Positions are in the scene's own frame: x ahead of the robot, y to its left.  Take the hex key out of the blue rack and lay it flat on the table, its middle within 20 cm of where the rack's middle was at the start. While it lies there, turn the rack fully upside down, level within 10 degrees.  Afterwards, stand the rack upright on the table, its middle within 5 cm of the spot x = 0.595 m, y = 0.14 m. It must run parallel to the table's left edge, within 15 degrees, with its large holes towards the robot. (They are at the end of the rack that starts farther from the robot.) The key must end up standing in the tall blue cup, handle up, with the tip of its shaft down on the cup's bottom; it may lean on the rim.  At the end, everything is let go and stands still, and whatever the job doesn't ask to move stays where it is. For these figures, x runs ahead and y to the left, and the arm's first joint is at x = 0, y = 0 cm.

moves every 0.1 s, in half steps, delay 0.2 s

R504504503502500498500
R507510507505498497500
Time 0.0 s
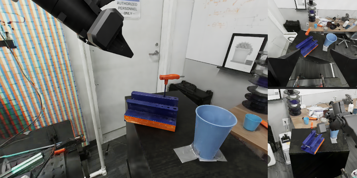C526 R494519329567566533546498411085

R527534522514492486500
R543552535524486477500
R556568545529482472500
R559572550527480468500
R561576550526478466500
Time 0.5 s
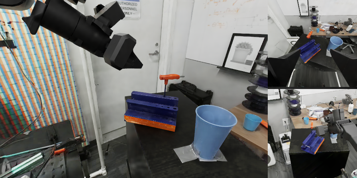C526 R502529335572551547552504415085

R561574550524476463500
R556570545522476465495
R550564542517478466495
R532542529510486477500
R516522515506492487500
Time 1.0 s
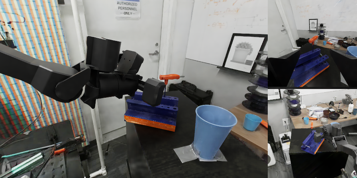C526 R517548347571518568569502428077

R505504507503496494500
hold
hold
hold
hold
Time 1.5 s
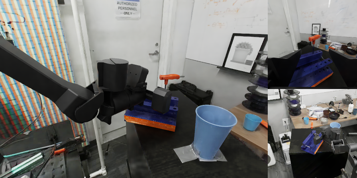C526 R519551349569512571572500430079

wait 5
R500498502500506500500
R497502504500510502500
R489504517501530504500
R484504528501548504500
R481506533504558503500
R481506531506558501500
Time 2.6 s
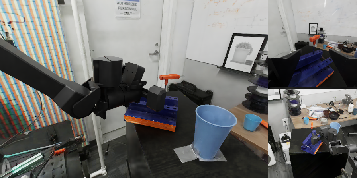C526 R517551353584513553553500415079

R487504520504540501500
R493504509502522500500
R498502502502506500500
hold
hold
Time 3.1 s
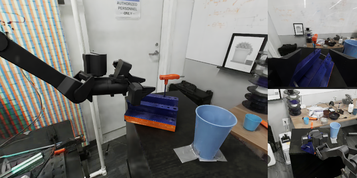C526 R514552357594512531531502405079

hold
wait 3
R504500501498496500500
R508498501498494500500
R522500501498478500489
R536500500498464500489
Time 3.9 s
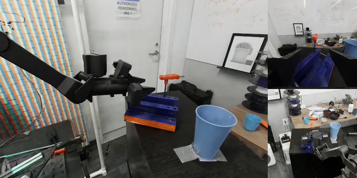C526 R516552357593513535535502406076

R545500499496452497482
R546502501496450497494
R543500513498464498481
R540500518500478498494
R532504527500490498482
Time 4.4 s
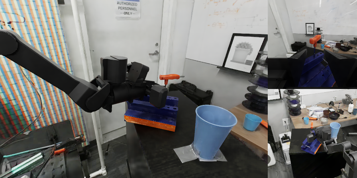C526 R526552357576513564564501423043

R530502527
R520502517500500500491
R511500510
R504502501500502500468
R500500500500500500469
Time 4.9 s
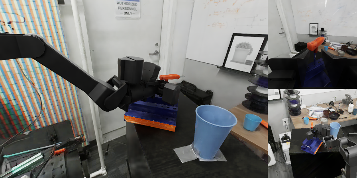C526 R531553362574512566567501425031

R500504500500500500486
R500502502500500500491
R500498500500500500491
R500498500500500500491
hold
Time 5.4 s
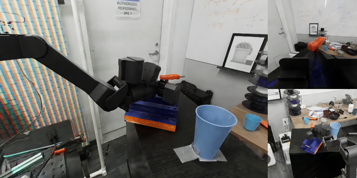C526 R531553362574512566566501425010

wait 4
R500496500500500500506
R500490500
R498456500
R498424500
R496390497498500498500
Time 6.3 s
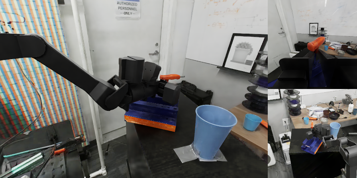C526 R531551362574513566566501425010

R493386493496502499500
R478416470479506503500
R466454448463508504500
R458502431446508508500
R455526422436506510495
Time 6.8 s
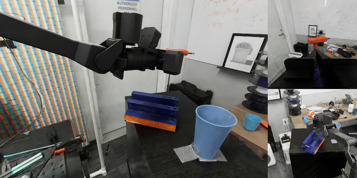C526 R527529355576525560564489424004

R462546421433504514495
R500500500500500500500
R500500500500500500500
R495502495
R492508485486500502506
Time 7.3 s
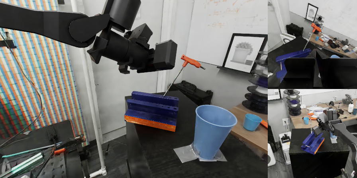C526 R522532346576542550563473427000

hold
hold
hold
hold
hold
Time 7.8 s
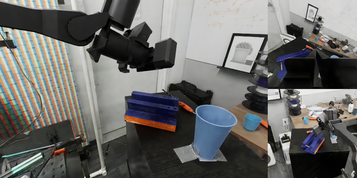C526 R522533344576545548563470428000

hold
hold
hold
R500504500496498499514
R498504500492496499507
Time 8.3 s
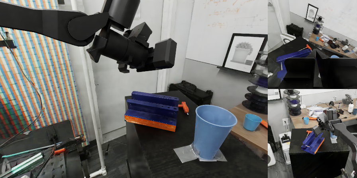C526 R522533344575545548563471428000

R496516499474484498519
R495528503458474496511
R493532503449464492529
R494538501447462492513
R491540505448456494511
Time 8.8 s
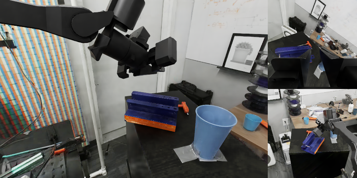C526 R520538344569555547572453449029

R491540505448454494500
R492536501451452492500
R491538503453450493500
R493538503456448495500
R493538503458446496500
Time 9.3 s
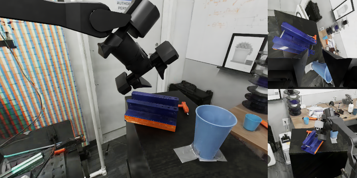C526 R518548345551573545578439511041

R491538503462442496500
R492540501464440496500
R491540503468438497500
R491540503472438500500
R491538503476442500500
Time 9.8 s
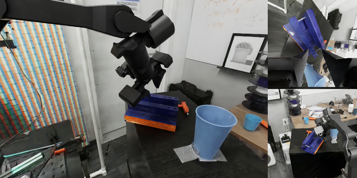C526 R516558345530586542556448565041

R491534503480444499500
R496522501488462498500
R498510502494480499500
R500504498498494500500
hold
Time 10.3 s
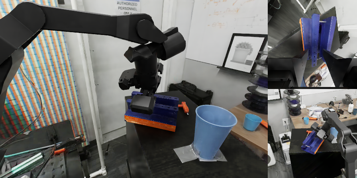C526 R515563345517590540531457585041

hold
hold
hold
R499506504
R501508506
R504524515
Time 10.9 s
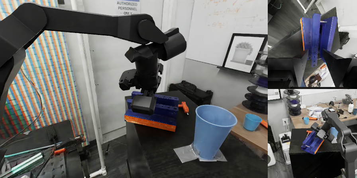C526 R515564345516590540530457585041

R505540523500496500500
R507548523
R507546521
R507540519
R508540515
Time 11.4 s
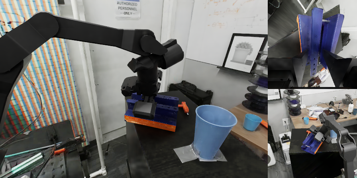C526 R516572350516590540528457586041

R504526511500500500495
R503514505500500500495
R502502502500500500463
R500502500500500500467
R500502500500500500480
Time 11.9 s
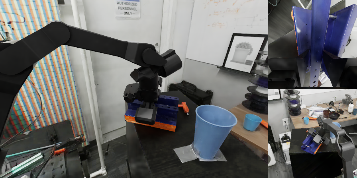C526 R517578352516590540528457586017

R497496504500500500487
R498500502500500500487
R500500500500500500487
hold
hold
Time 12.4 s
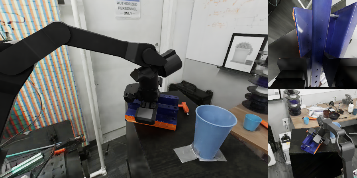C526 R517578352516590540529457586014

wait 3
R502492502
R502484502500500498490
R502474500501502496490
R500466498500506498490
R498470488500520500490
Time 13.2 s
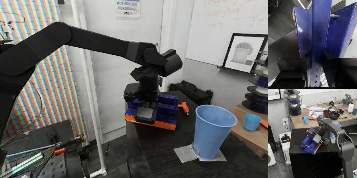C526 R517576352516591539529458586014

R495478479500532500490
R493490469500542500490
R491496466500546502490
R491494466502548500490
R491496466502548500490
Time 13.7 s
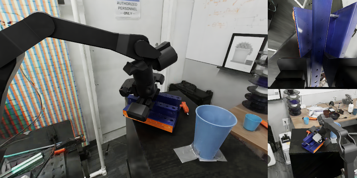C526 R515573347524591532552460575014

R491496466502548498490
R493494467505548497490
R495498469505542495490
R494500475505536495490
R498510484503522496490
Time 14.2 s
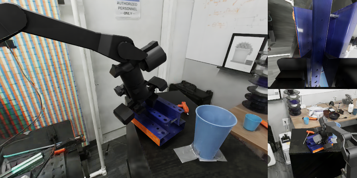C526 R512573338536591521578458547014

R501514494502510498490
R502516500
R502518500
R504512501
R504504501
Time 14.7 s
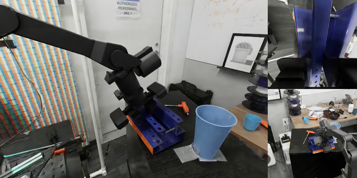C526 R512578336539590519581457540014

hold
hold
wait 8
R488504496
R477506494498500502490
R483504495
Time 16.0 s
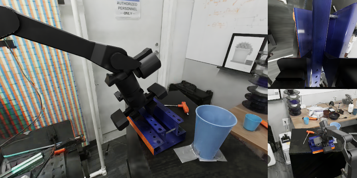C526 R511577336540589519580455539014

R492504499
R496504499500502502525
R498504500500500502525
R498504498500500502523
hold
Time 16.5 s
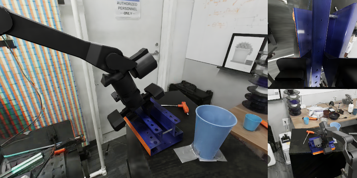C526 R510577336540590519581456539035

R496504499
R498504498
R498504498
R496500497
R492498497
R483472491
R476446488
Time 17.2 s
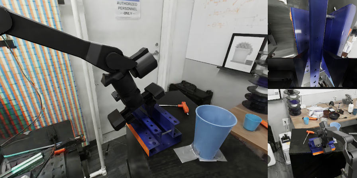C526 R509577335539590518581457539038

R493420495504504499500
R508410503506506499500
R538408518512512500500
R562408534518518501500
R584424543530528505500
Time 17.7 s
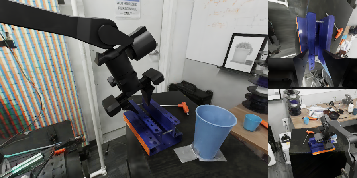C526 R510560336539590520583456535038

R594442549537534508500
R594476549545540511500
R588500546547542511500
R580526545550540516500
R578538542550538516500
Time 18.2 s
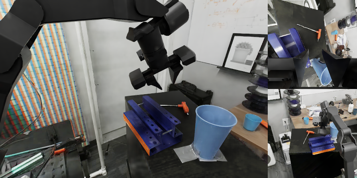C526 R532550347542584535590458493038

R573556538552538520505
R569568535552536520505
R560574533547530521505
R556572529545528521500
R535546520530518515500
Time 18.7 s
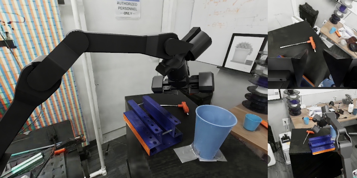C526 R550566357544572554586485451042

R519524511515508508500
R506504503
R504496503
hold
hold
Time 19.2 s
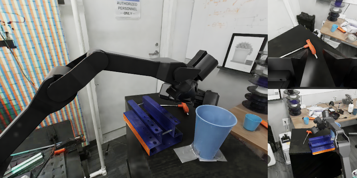C526 R554573359543567560582499442042

hold
R500494500
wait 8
R502506502
R501508506
R506526515
R511540522
R511544520
R510538516
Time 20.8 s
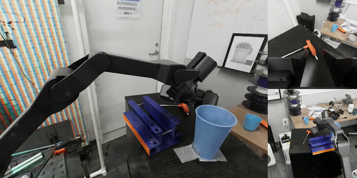C526 R555577362543567560582499442042

R506530511
R505524507
R504518503
R502510502
R502504500500500500460
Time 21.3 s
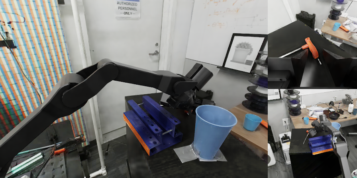C526 R557584364543567560582499442042

R500500500500500500460
R500504500500500500471
R500502500500500500486
R500502500500500500486
R500500500500500500486
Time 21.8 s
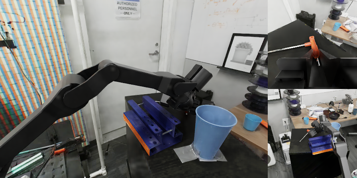C526 R557584365544567561582499442014

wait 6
R500498500
R498498498
R498480498
R497468495500504500490
R497466493497516504490
R500474490496528510490
R502488488494540513490
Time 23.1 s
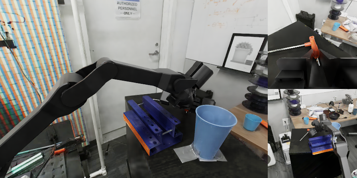C526 R556579363546569556577500437014

R504492484494548511490
R502492484495550507490
R500492488497550506490
R502494486497550504490
R502494486498552502490
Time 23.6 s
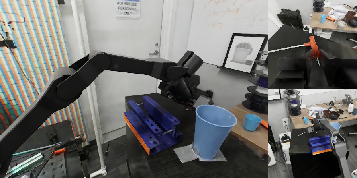C526 R557578360558575531546501411014

R504492484501550496490
R502496486501548494490
R502502488501536494490
R501508492501524496490
R502518498500510498490
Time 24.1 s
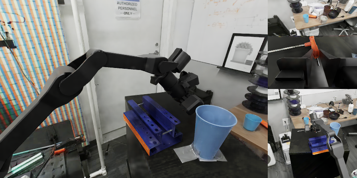C526 R558578357568573505509499400014

R502522502
R502520502
R500520502
R500510502
R500506502
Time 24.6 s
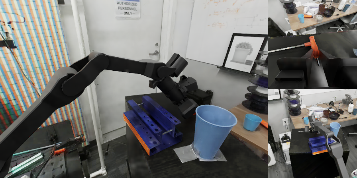C526 R558583357568573503507498400014

hold
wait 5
R500500498500502500518
R500500500502500500518
R498494500500500500518
R494492501
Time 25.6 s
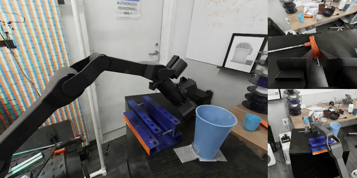C526 R558583357568573503506499400033

R484468498
R475446494500498500500
R454436483488484502500
R439436474477470505500
R423444464466454509506
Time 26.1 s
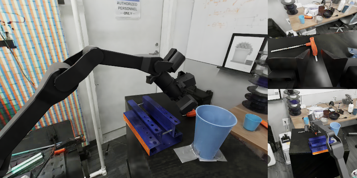C526 R551572355567574505513494401033

R413448460462444508506
R415460459462440508506
R421466461463440506500
R425472464465438507500
R427474464467438505500
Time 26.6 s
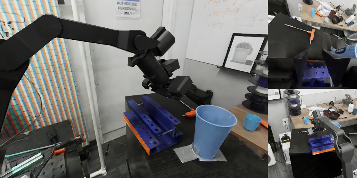C526 R531560345558581512559469425038

R432484467469436503500
R438494470469436503500
R443502473471434502500
R447508474474434500500
R453516477476434496500
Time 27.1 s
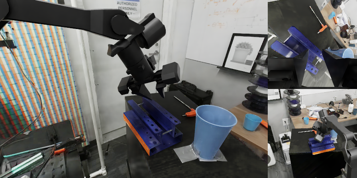C526 R516557338547586519587459472038

R457522479478432497500
R464528484482436497500
R468532487484440496500
R481524491490462496500
R491512495494480497500
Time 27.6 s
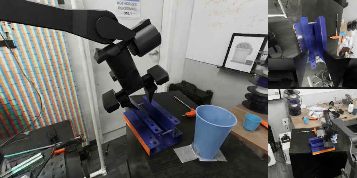C526 R506562333535589528586457529038

R498502498498494498500
hold
hold
hold
hold
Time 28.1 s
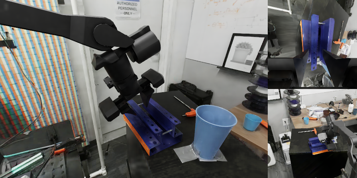C526 R505564332534589529582457538038

R500504502
R501508504
R508522511500496500500
R511536518
R515544519
R515542519
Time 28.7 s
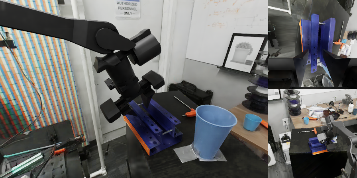C526 R507569335533589530581457539038

R514540514
R514536512
R509524507
R503514505
R502506502500500500462
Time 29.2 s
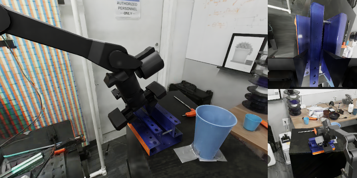C526 R510577338533589530581457540038

R502502500500500500462
R500502500500500500475
R502500500500500500486
R500502500500500500486
R500500500500500500486
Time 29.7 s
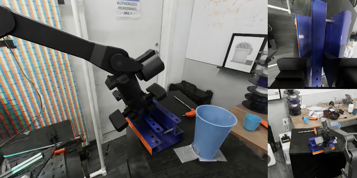C526 R510577338533590530581457540014

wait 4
R502492500
R502488500502500498490
R500472502503500496490
R499456504503502494490
R498422512510510487490
R495400517517518484490
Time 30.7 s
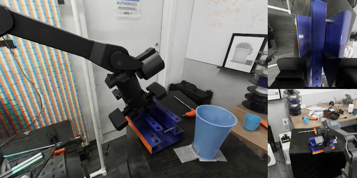C526 R510574338534589531581456539014

R504386525528526478490
R514386526535530473490
R526396530540532474490
R533404533544534474490
R541408535550532475490
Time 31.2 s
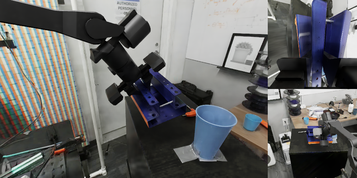C526 R512549344556573539577436509014

R541408535552530476490
R539408534556526478490
R540408532558524479490
R537410534562520481490
R537408534564518481490
